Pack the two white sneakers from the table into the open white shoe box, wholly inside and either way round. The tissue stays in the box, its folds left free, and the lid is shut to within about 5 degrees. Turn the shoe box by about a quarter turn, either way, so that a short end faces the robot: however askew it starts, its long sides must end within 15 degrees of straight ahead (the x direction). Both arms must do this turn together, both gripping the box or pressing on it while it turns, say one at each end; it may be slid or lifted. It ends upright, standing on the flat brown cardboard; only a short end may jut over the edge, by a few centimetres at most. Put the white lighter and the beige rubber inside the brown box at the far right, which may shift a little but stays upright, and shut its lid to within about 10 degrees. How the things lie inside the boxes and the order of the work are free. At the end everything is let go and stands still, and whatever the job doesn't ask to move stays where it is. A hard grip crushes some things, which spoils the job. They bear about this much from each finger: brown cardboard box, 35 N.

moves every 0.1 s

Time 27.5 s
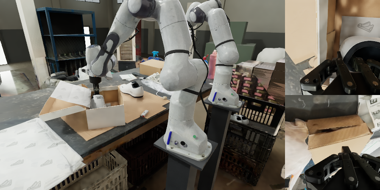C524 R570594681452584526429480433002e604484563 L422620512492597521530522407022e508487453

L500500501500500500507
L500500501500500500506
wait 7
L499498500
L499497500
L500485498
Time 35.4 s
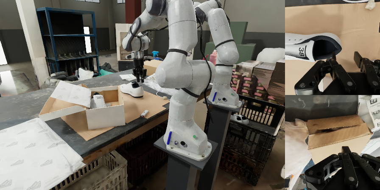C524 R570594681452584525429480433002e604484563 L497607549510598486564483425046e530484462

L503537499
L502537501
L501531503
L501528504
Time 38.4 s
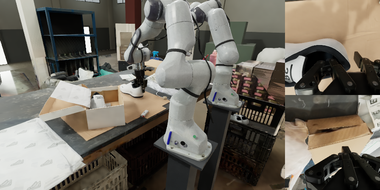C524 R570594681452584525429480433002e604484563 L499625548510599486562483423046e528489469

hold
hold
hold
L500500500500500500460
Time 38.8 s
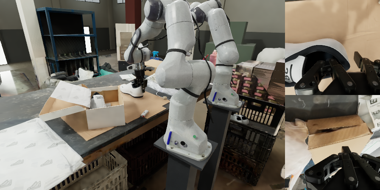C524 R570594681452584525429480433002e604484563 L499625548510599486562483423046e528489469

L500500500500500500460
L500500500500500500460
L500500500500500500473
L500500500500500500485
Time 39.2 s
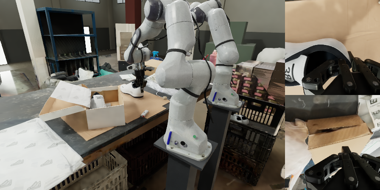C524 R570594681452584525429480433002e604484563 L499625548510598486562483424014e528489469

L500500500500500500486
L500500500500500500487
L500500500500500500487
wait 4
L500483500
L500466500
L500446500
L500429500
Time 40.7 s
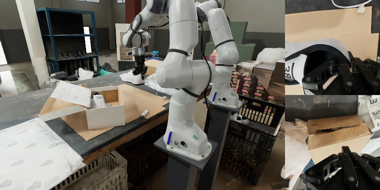C524 R570594681452584525429480433002e604484563 L500597548514598486561480423014e531481458

L480446461501505503490
L476462453501506504490
L477478452500506504490
L479489447500507505490
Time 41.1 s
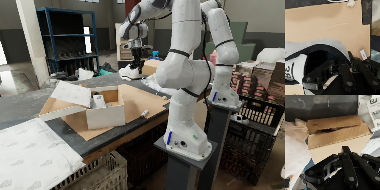C524 R570594681452584525429480433002e604484563 L495586541514598487557481420014e532477449

L479493444500508505490
L479494443500508505490
L478494443501508505490
L477493443502509505490
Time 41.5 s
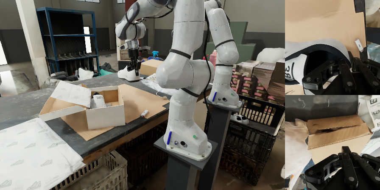C524 R570594681452584525429480433002e604484563 L490586526514598483551479417014e533473441

L477493444502509505490
L477494445502509506490
L478494445503508506490
L479495446503508506490
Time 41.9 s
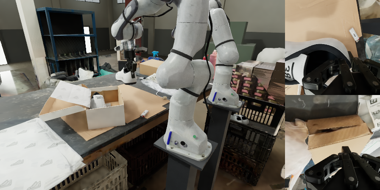C524 R570594681452584525429480433002e604484563 L484586514513598482545478413014e534471434

L479495446503509505490
L479494445503509505490
L479494447503509505490
L479495447503508506490
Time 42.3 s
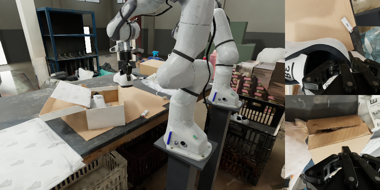C524 R570594681452584525429480433002e604484563 L478586498512598482538479410013e536470424

L480495447502508506490
L481496448502508505490
L481496449501508505490
L480497449501507505490
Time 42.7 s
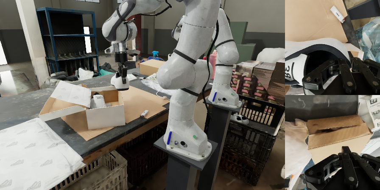C524 R570594681452584525429480433002e604484563 L472586484511597480532478408013e538469418

L480497449500507505490
L482497451500507504490
L484497455500506504490
L487497461500505504490
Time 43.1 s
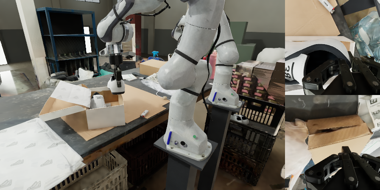C524 R570594681452584525429480433002e604484563 L467586473510597478528476407013e539469414

L489497467500505504490
L492496472500504504490
L495496480500504505490
L496495482500503505490
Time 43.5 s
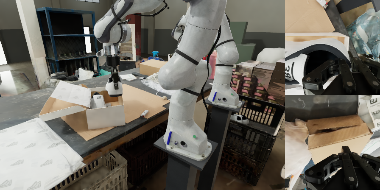C524 R570594681452584525429480433002e604484563 L464587465510597477526475407013e540469412

L496495483500503505490
L496495483501503504490
L495495482501503504490
L496495481501503504490
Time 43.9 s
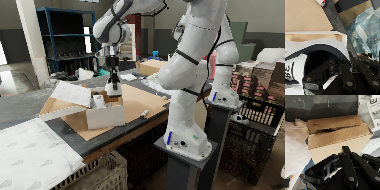C524 R570594681452584525429480433002e604484563 L463587463510597476525475407013e540469411

L496495482500503505490
L497495484500503505490
L499495487501503505490
L499495490501503504490
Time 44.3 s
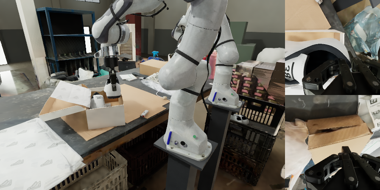C524 R570594681452584525429480433002e604484563 L463587460510596476524474407013e540470411

L500494491501503504490
L500494492501503504490
L500494492501502505490
L500494492501502505490
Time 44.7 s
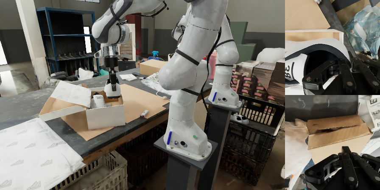C524 R570594681452584525429480433002e604484563 L462587460510596475523474406013e540470410

L500495493502501504490
L501495497502500503490
L500497500502500503490
L499499502
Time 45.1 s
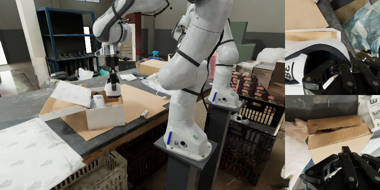C524 R570594681452584525429480433002e604484563 L463586458506597477522476406013e543470406

L499501502
L499502502
L498502502
L498501502
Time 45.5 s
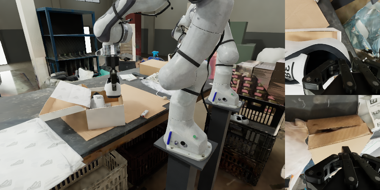C524 R570594681452584525429480433002e604484563 L463586458505597477523477405013e544470405

L498501502
L498501502
L498501502
L498509503498498498490
L498516505498496498490
L500531506496497497490
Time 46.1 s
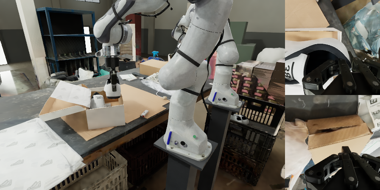C524 R570594681452584525429480433002e604484563 L463587458506597476525476406013e543470407

L501542507494498497490
L502537506494499496490
L503542507497499497490
L503544507500500498490
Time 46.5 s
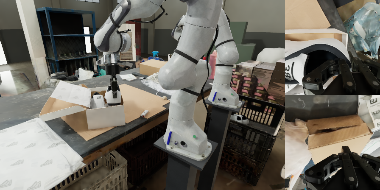C524 R570594681452584525429480433002e604484563 L462599459507596472524471407013e537470416

L503532506
L505531505502499498490
L505530504503498498490
L505531504504498498490
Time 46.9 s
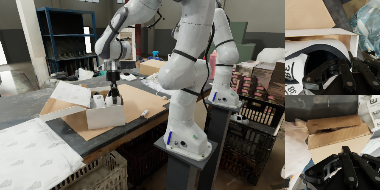C524 R570594681452584525429480433002e604484563 L462607461505596472523472407013e532470422

L505532503504498497490
L506525501504498497490
L506522501504498497490
L505519500504498497490
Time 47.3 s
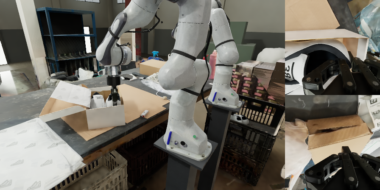C524 R570594681452584525429480433002e604484563 L462613461504596474524474406013e530471426

L505519500504498497490
L504518500504498497490
L504518499503498496490
L503517499503499496490
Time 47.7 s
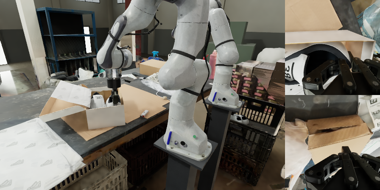C524 R570594681452584525429480433002e604484563 L462617462504597476525475406013e528471428

L503516499503499496490
L502514499503499497490
L502511498503499497490
L502508498503499497490
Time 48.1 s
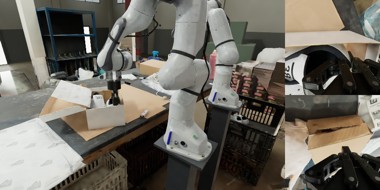C524 R570594681452584525429480433002e604484563 L462620462504597476525476406013e527472430

L503506497503499496490
L503505497503499496490
L503505497503499496490
L502505497503499497490
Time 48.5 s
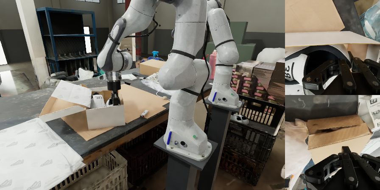C524 R570594681452584525429480433002e604484563 L462620462505597477525477406013e526472430

L502504497502500497490
L502503498
L502502498
L502502498
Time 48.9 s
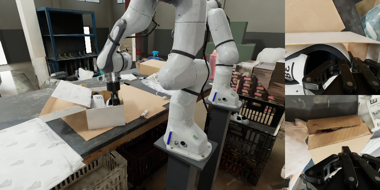C524 R570594681452584525429480433002e604484563 L462621462507598479525478406013e526472430

L502501499
L502501499
L502501499
L502501499
L502501499
L502501499
L502501499
L502500499
L502500499
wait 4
R505514498 L501499499500500500516
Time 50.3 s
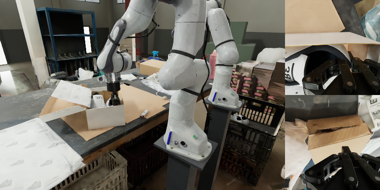C524 R570594682452584526429479433002e604484563 L463621462507597479524478406013e526472430

R510528496 L501499499500500500517
R512532495 L501499499500500500516
R515541494502499499498 L498499501501500501506
R515545494505499499498 L495497503
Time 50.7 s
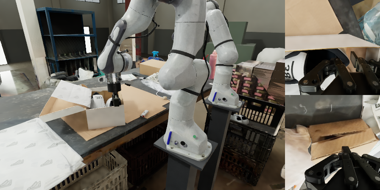C524 R572603682451583527428479434002e601487566 L464622461508597478524476406029e526472430

R514546494507499499498 L495497503
R511544499511500497498 L494482505
R506541503514500496498 L494467507
R502536506516500496498 L494456507
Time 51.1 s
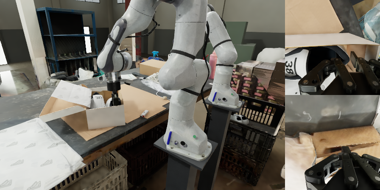C524 R573615682451579536427485433002e596492570 L463619462508597478524477406029e527472429

R499528507511500496498 L496446506
R498520509507499496498 L496442505
R498511511504499497498 L497447503
R499500511503499497498 L490453491501501506500
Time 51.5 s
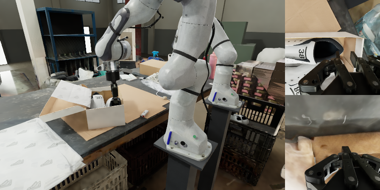C524 R572622684452578541427490433002e592497572 L463605464508598480524479405029e534470420

R501494509503499498498 L483458479501501511500
R502491506502500498498 L482467474501501512500
R503484504503500499498 L482475466502501514508
R504478502503500500498 L483483461504501516508
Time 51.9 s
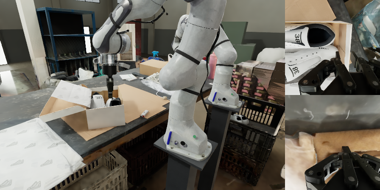C524 R571621687452577542427492432002e592498572 L456596457498598482524482404033e540470411

R504473500503500501498 L482488460505501517508
R505464500504500503498 L481490459507500519505
R505457499505500504498 L481490459507500519505
R504453498505499505498 L482490462507501519505
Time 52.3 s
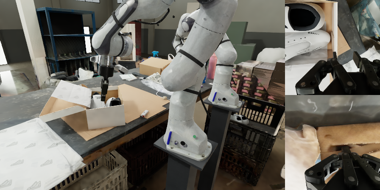C524 R572617689452575544426492433002e593496572 L449594446484598485524489404042e547470404

R504447497502499505498 L485490468507501517500
R505444496499498504498 L488491475506500514500
R505450493497498503498 L492492483505500511500
R502447491495498503498 L496494491503500508500
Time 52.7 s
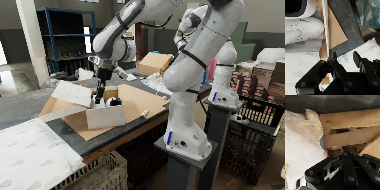C524 R572603693449573545426490433002e599490570 L444593436471595491524498403042e555472400

R498446489494498502498 L499495497502500505500
R496449488494498502498 L500496501501500504500
R490447486494498501498 L500496501501500503500
R486447482494498500498 L500496501501500503500
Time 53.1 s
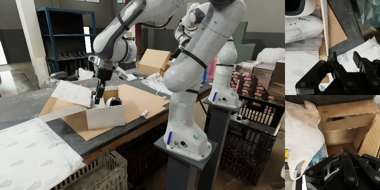C524 R571590693448576540427485434002e606484567 L444592435469595491524498403042e556472399

R484451480495498500498 L500496501501500503500
R480452476495498499498 L501496501501499503500
R479454472496498499498 L502497502
R480458472496498499498 L502498502e502503490
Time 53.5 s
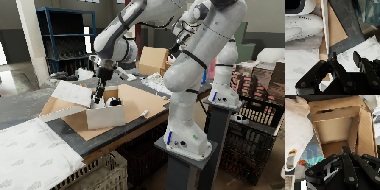C524 R566580690449579535427483434002e610480562 L444592435467594491524499403042e556472398

R477462468496498499498 L501499501e500502491
R475466464496497498498
R476471463496497498498 L500500502
R473476459496497499498
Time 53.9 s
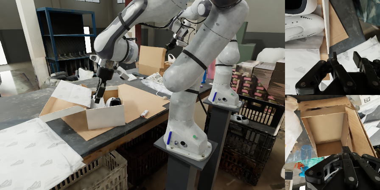C524 R557570683452582530427482434002e615477557 L444591436466594493524501403042e557473396

R472480457496497499498
R474484458496497499498
R476488460497497499498 L499500498
R480491464497497500498 L498500498
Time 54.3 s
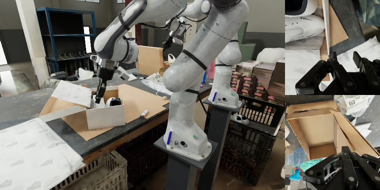C524 R548567674455585526427481435002e619475554 L445592436467594492524500403042e557473396

R484493468498498500498 L498499498
R487494472 L497499499
R489493475499497501498 L497499499
R491493477499497502498 L497499500
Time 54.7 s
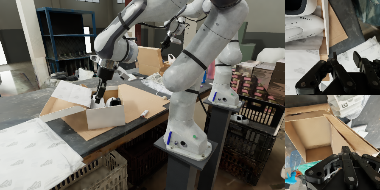C524 R543567670456587524426481435002e619474553 L445591435467594492524500403042e557473396

R493493479500497502498 L498500500e497501496
R494493479500497502498 Le497501495
R494493479500497502498
R493493478499497502498
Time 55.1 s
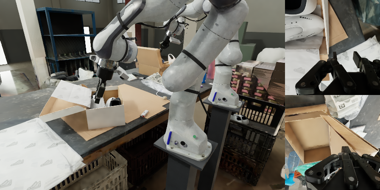C524 R541567668457587523426481435002e619474553 L444591435467594492524500403042e556473395

R494493479500497502498
R496493481500497502498
R498493483500497502498
R500493485500497502498
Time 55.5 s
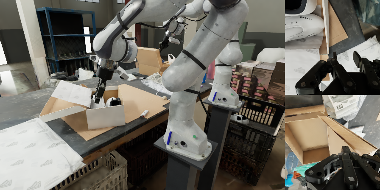C524 R540567666457587523426480435002e620474552 L444591435467594492524500403042e556473395

R500493485500497502498
R500493485500497502498
R500492486500497503498
R499490490501498503498
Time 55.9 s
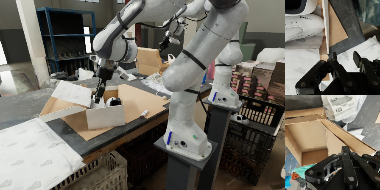C524 R540568664457588522427481434002e622473552 L444591435467594491524500403042e556473395

R500489495501499503498
R500490499
R500494501
R500498503
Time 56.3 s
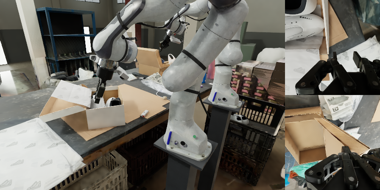C524 R540565662454586521429479433002e626472552 L444591435467594491524500403042e556473395

R500501503
R500503504
R500503504
R500503503
R500503504
R500503503
R500503503
R500503503
R500502503
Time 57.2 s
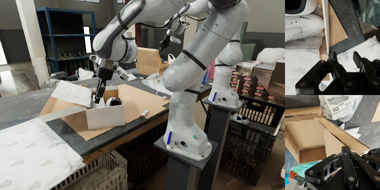C524 R540565662454586522429479433002e626472552 L444591435467594491524500403042e556473395

R499502503
R499500503
R499499502
R499497502
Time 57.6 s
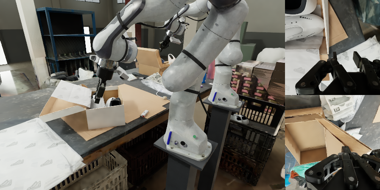C524 R541566662455587522428480433002e625473552 L444591435467594491524500403042e556473395

R499497502
R499497502
hold
hold
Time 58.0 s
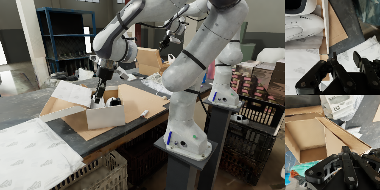C524 R540565663455586522428480433002e625473552 L444591435467594491524500403042e556473395

hold
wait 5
R512499489
R522498479
R525498475
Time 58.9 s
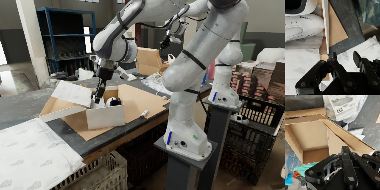C524 R543566663459588523426483435002e627472552 L444591435467594491524500403042e556473395

R527496462499499504498
R527494452498499506498
R523493449499499507498
R511495442498501507498
